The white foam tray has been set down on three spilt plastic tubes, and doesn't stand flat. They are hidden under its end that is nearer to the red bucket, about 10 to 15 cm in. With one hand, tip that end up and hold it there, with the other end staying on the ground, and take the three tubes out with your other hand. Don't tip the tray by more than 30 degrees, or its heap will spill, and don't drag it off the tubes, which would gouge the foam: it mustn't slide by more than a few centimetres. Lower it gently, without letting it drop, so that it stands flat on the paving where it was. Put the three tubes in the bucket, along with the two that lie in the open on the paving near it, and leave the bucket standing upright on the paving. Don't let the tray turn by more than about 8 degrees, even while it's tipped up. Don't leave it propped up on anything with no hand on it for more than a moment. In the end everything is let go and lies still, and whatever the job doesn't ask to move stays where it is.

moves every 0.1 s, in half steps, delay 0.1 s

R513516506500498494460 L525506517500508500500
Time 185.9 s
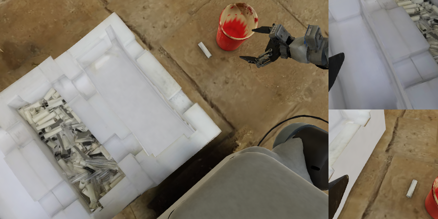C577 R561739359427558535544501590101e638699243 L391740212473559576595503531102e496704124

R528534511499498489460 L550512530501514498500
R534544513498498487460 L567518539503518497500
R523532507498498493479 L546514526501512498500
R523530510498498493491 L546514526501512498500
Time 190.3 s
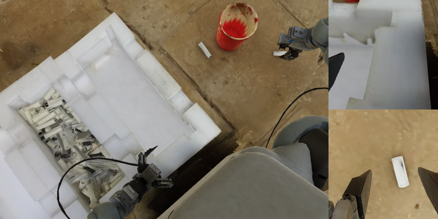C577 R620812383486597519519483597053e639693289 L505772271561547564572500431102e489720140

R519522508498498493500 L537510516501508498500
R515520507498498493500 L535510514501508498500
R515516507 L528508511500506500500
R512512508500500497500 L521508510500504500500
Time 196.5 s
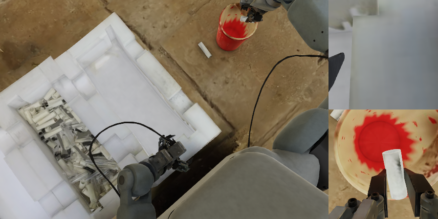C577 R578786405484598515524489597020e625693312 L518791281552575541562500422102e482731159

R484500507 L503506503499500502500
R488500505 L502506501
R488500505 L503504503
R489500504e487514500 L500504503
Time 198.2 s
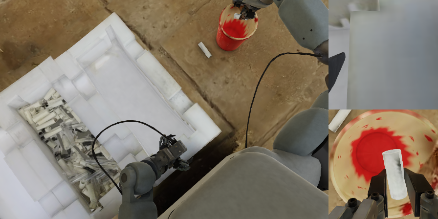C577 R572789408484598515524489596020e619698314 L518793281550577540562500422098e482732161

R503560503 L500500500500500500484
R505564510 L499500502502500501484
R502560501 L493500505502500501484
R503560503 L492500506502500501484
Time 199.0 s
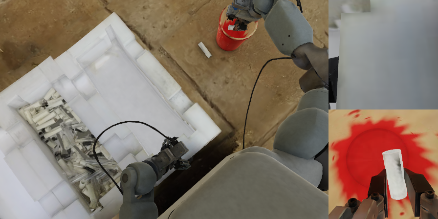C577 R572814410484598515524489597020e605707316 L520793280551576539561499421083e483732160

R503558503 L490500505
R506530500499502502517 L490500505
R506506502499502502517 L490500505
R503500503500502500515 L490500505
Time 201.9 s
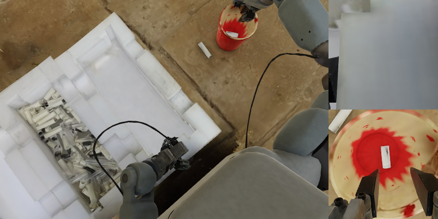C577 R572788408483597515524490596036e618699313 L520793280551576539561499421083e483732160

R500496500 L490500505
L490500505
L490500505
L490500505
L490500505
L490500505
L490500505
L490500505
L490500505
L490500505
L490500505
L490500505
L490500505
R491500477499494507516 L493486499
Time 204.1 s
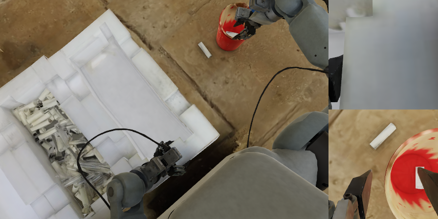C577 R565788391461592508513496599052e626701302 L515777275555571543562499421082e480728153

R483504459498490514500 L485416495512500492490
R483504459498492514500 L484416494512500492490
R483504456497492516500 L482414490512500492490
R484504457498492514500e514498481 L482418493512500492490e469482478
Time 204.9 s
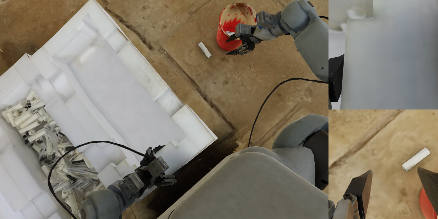C577 R557788374441581499499501600052e631703292 L507750269563560550562500422082e472721143

R484504457498492514500 L477420483511500494490e459468470
R487506457497492513500 L479426485511500494490e451462468
R484504460498492514500 L479430482510502495490
R484504457498492514500e509496487 L477426480511502494490
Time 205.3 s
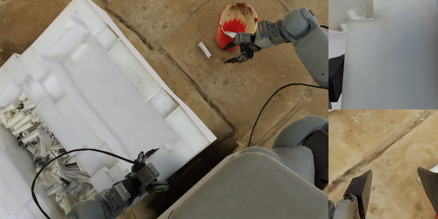C577 R554789367435576494493501600052e631704289 L503739266565555552562500422082e467716139

R486504459498492514500e511492491 L477430483512500495490e474462469
R490506457497492513500 L476430482512500495490e468452464
R487506457497492513500 L474428475511502494490
R487508457497492513500 L476434479510500495490
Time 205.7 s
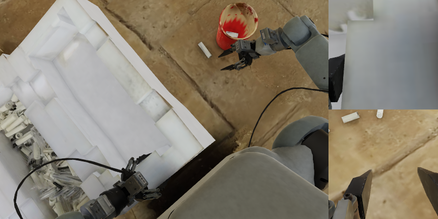C577 R550788358427567489486501599052e632704286 L497726260568548555562501422082e462708132

R487508457498492514500 L479442482510500495490e484460473
R486506459498492514500e505494497 L480446483510500495490e475452471
R487506460497494513500e507490504 L483454486508502497490
R497508473498494506500 L491468492506502500490
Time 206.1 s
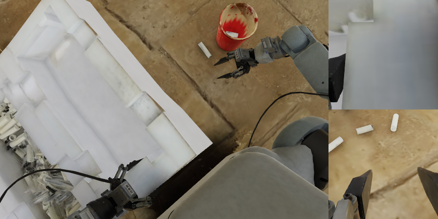C577 R546789350421559484480500598052e632705285 L493716256570543557563501422082e460701127

R497506479498496506500 L495476496e483472486
R493502481499496507500 L497478497506500500490e480464483
R491504479499496507500e505492504 L498480496
R492502482498498506500e508488509 L498482499
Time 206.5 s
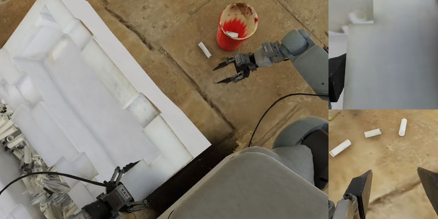C577 R545789346419555480477500597052e632705285 L491713255570542557563502422082e458696125

R499504486499498502500 L500482500
R499504486500498503500 L499482502e484476491
R496502486499496504500 L500484500504500498490e481470492
R495502485e502494507 L500484500
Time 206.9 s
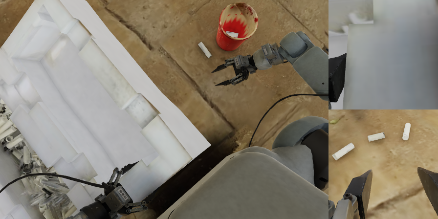C577 R544789344418553479475500597052e633703286 L490712254570541558563502422082e457694123

R495502490499500504500e505490510 L500484500
R501502493 L500486503
R502504494 L503488503e493492499
L503488503e493492499
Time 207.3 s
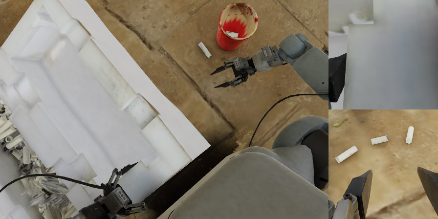C577 R543790342417551478474500597052e633703287 L490712254571541558563502422082e456692123

L503488503
L502488504
L502488504
L502488504
L502488504
L502488504
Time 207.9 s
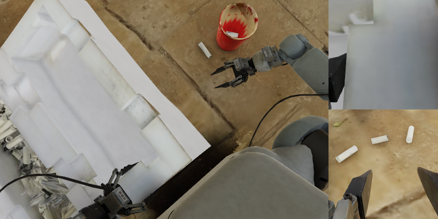C577 R543790342417551478474500597052e633703287 L490712254571541558563502422082e455691122

L503490503
L504490501
L503494500
L503494500
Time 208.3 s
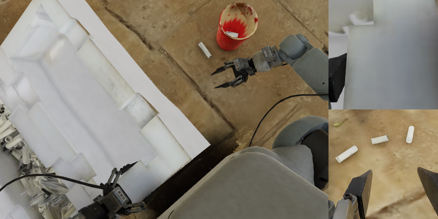C577 R543790342417551478474500597052e633703287 L490711254570540559563502422082e455691122

L506494500
L506496500
L506496500
L506496500
L506496500
L506496500
L504496498
L504496498
L504496498
R473514501501502496500 L504496498
R446526501501506493500 L504496498
R426528500501508496500 L503498500
R452516498
R453516499500504497500
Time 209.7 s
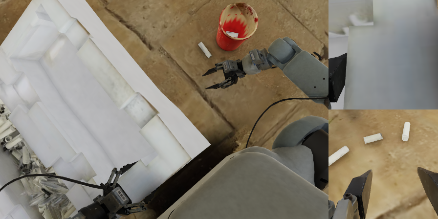C577 R534795342418555482478501598052e630706286 L490711254570540559563503422082e455691122

R444526504501506493500
R425528499501506496500
R452516498
R453516499500506497500
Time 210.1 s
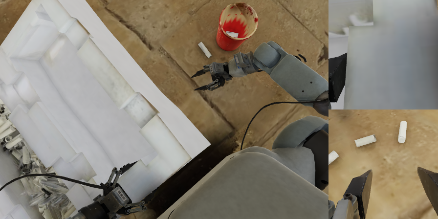C577 R524800342420558485482501598052e626711286 L490711254570540559563503422082e455691122

R444526504501508493500
R425528496500506494500
R450516499
R452516501501506496500
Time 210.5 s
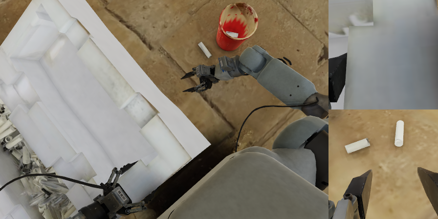C577 R514805342422561489487501599052e620716286 L490711254570540559563503422082e455691122

R445528506501508493500
R425526496501506496500
R453516502
R455520501500506497500
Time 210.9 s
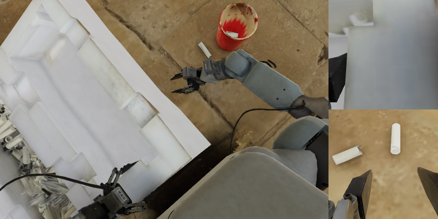C577 R503810343424564493491501600052e613721286 L490711254570540559563503422082e455691122

R445530506501508493500
R432528497500508494500
R455518501500506497500
R465516501500504497500
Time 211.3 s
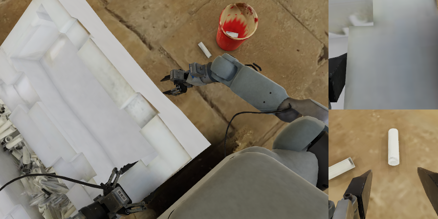C577 R494814343426567497496500600052e607725286 L490711254571540558563503422082e455691122

R466518503500504494500
R463514500
R472512502500502497500
R479512503
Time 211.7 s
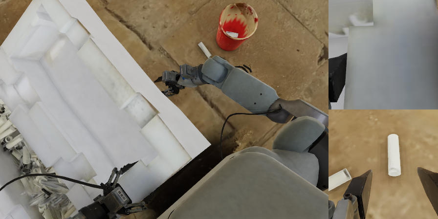C577 R487817343427568498498501600052e601727286 L490711254571540558563503422082e455691122

R480508501501502498500
R484508500500504497500e482510493
R487506500
R487502502
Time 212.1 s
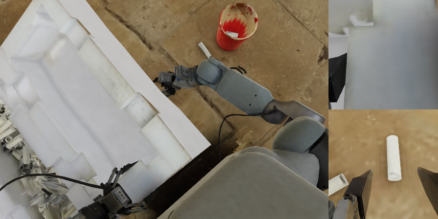C577 R484819343429570500500500600052e598729286 L490711254571540558563503422082e455691122

R489504506
R487506502
R489504501501502498500
R494502500
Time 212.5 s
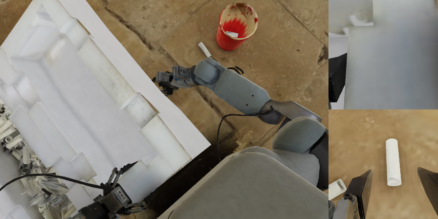C577 R482820343429570500501501600052e596730286 L490711254571540558563503422082e455691122

R496500499
hold
hold
R483522498
R466544497
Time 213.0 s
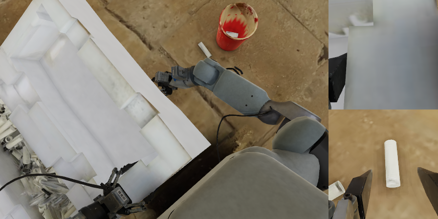C577 R481821344429570501502500600052e594730286 L490711254571540558563503422082e455691122

R457554498
R459556502
R479536503498500499460
R494514500498500499460
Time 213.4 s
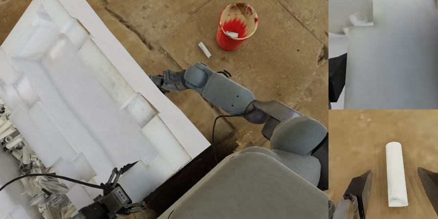C577 R473830343429570501501500600048e585732287 L490711254571540558563503422082e455691122

R503502503500500500460
R500498503500500500476
R500500503500500500482
R500500503500500500482
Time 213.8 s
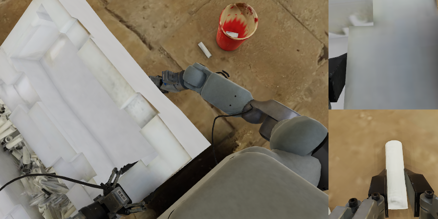C577 R473831343429570501501500600019e584732288 L490711254571540558563503422082e455691122

R500500503500500500482
R519472511
R538442520
R550428527
R546426524
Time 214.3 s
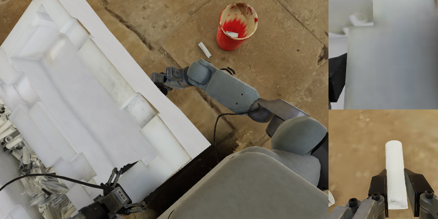C577 R477827345429571500501501600019e588731288 L490711254571540558563503422082e455691122

R526454512
R508482507
hold
hold
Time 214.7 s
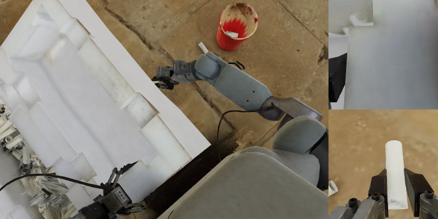C577 R482817348429570501501500600019e596729288 L490711254571540558563503422082e455691122

hold
R524488515500502497490
R548478530498504496490
R560472547501506496490
R539480531
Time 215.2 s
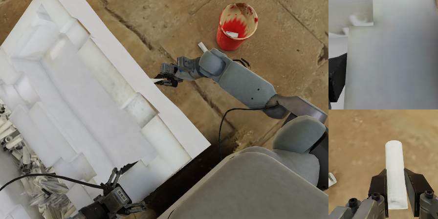C577 R487815350430571501502501600019e599727289 L490711254571540558563503422082e455691122

R537480527500502497490
R548476533498502496490
R562470548502506494490
R541480530
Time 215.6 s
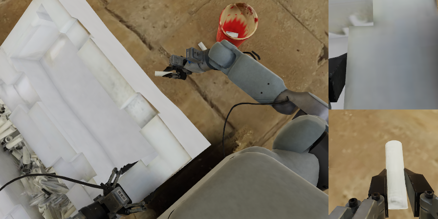C577 R497810358432573503505501600019e605724291 L490711254571540558563503422082e455691122

R537482524500502497490
R548476533498502496490
R562470548501506496490
R539480531
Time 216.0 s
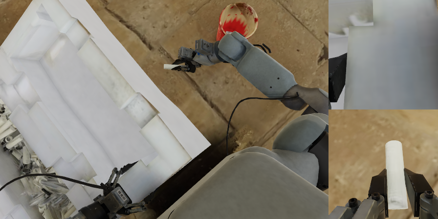C577 R506806364434575504508501600019e610720293 L490711254571540558563503422082e455691122

R539484525501502496490
R548476533500504494490
R562470548501506496490
R539480531
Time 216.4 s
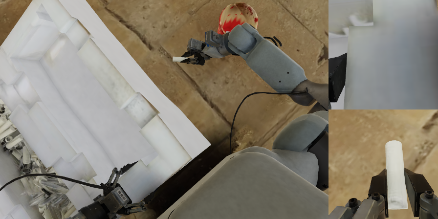C577 R515802370436577506510501599019e614717295 L490711254571540558563503422082e455691122

R542482528500502497490
R549478532498504496490
R563472549501506493490
R541482530
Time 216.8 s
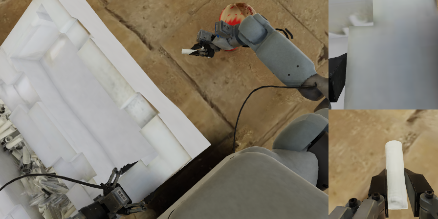C577 R524797376438578507513501599019e618713297 L490711254571540558563503422082e455691122

R542482528500504497490e510490503
R552478532500504497490e512486505
R563474546502506494490
R541482532
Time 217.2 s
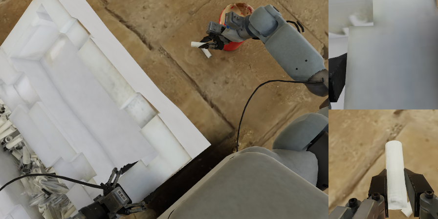C577 R533793382440580508515501599019e620710298 L490711254571540558563503422082e455691122

R541484530500502497490
R552482534498504496490
R565476550500506494490
R539482534
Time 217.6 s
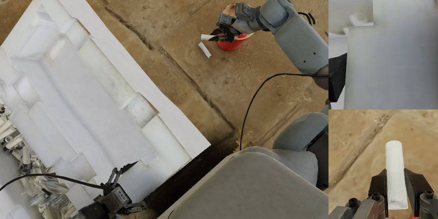C577 R543790388443582509517501599019e623706301 L490711254571540558563503422082e455691122

R541488532503504497490
R550488537501504496490
R565484548500506494490
R544488535
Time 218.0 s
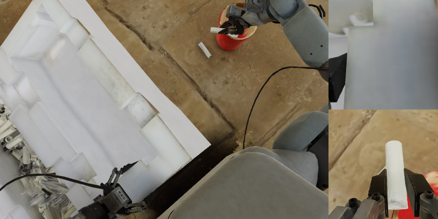C577 R552787395445583510520501598019e624702304 L490711254571540558563503422082e455691122

R544492532
R551492539500504497490
R566492549500506494490
R544494532
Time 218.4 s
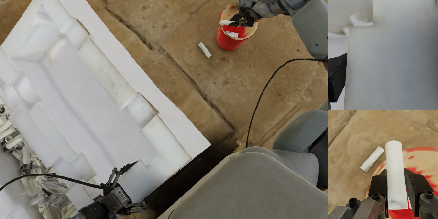C577 R562786402447584511522501598019e623700307 L490711254571540558563503422082e455691122

R541516530499504492490
R545532531499504486490
R529552522497504482490
R505566507496502480490
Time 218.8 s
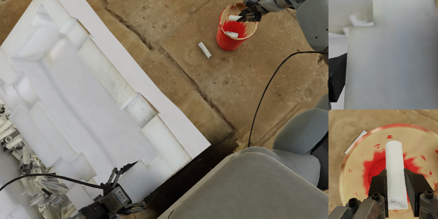C577 R570789407452587512524500597019e621698311 L490711254571540558563503422082e455691122

R488566495495500485490
R490566497495500485490
R493568499494500482490
R488568495494500482490
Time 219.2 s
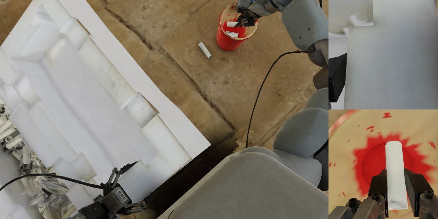C577 R571802407464593509524500597019e613702316 L490711254571540558563503422082e455691122

R490568497496502483490
R494570498494502482490
R493566496494500482490
R494536500498500490518
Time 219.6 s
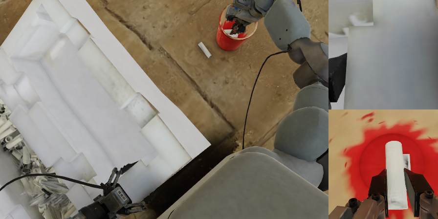C577 R569818406479598505524500597019e601706320 L490711254571540558563503422082e455691122

R500510500500502497518
R506500502500502500516
R503498503500500500506
R503498503
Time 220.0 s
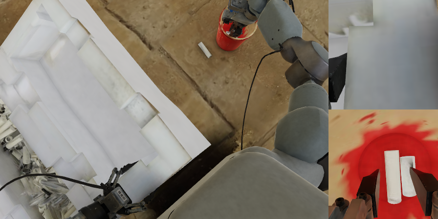C577 R568821405481598504525500597035e597707322 L490710254571540558563503422082e455691122

R500496506
R502498504
R500498503
R506452505505500512500
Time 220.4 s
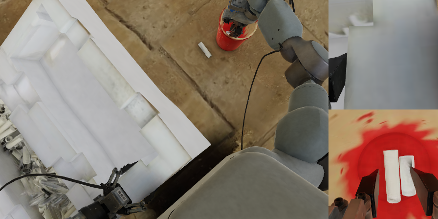C577 R568821406481598504525500597036e598706321 L490710254571540558563503422082e455691122

R511408509508500525500
R525384517511500528500
R512384513511498530500
R512386508508498531500
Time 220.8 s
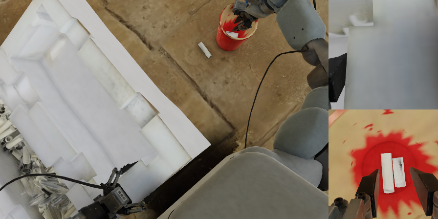C577 R570804407464593509525501597036e611702316 L490710254571540558563503422082e455691122

R516386509509500529500
R512432508507500516500e531490479
R507480501e505502491
R496500499
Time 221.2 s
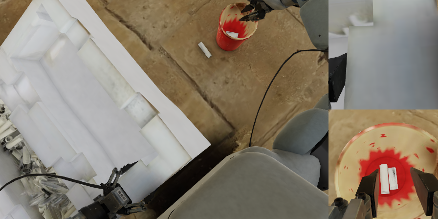C577 R572786409450586513525500597036e621698312 L490710254571540558563503422082e455691122

hold
hold
hold
R485502474500500500516
R472504447500502500516
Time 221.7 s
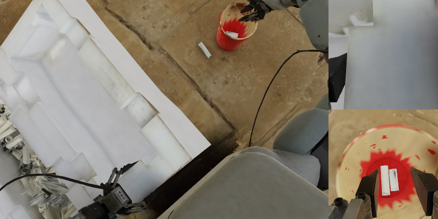C577 R572787408450586513525500597038e622699310 L490710254571540558563503422082e455691122

R462506431500500500512
R471502451
R471500454
R468502446500500503500
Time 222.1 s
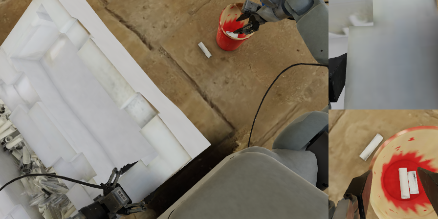C577 R566788397450586513526500597052e627700302 L490710254571540558563503422082e455691122

R462506431
R474502451502500501500
R471502454
R468508446502502501500
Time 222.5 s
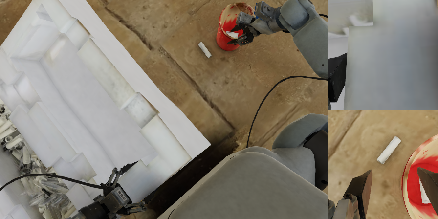C577 R561789387449585514527500596052e631702293 L490710254571540558563503422082e455691122

R464512432
R475508452
R474508457
R471512448502502501500
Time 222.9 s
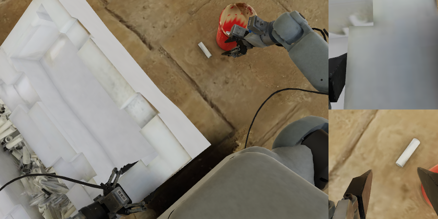C577 R555791376449585515527500596052e632704285 L490710254571540558563503422082e455691122

R464520432
R474512454
R474512457
R472518447502502501500
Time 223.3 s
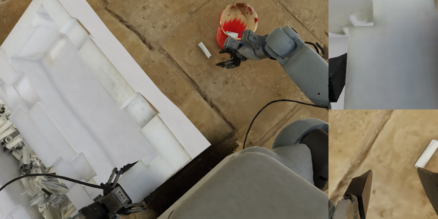C577 R550794366448584516528500596052e632707278 L490710254571540558563503422082e455691122

R465524430
R475516449
R474514454
R470520445500502500500
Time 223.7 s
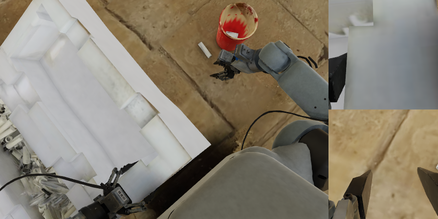C577 R544798356448584517529499596052e632709270 L490710254571540558563503422082e455691122

R463524429
R474514451e501500477
R474514454500500503500e501500477
R473520445
